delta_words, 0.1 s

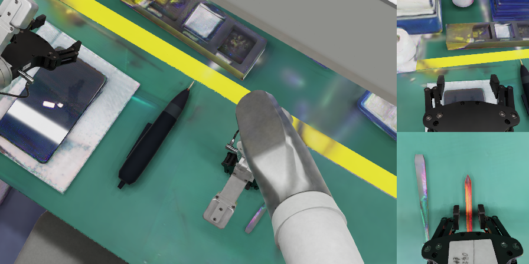R 82 1193 174, -8 99 -15, -86 0 50, 27. L -237 1004 389, 48 60 64, 80 -1 -60, 70. Camera 1207, 0 98 22, 100 0 0

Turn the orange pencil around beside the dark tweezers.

R down 2 tipaway 0 close 1
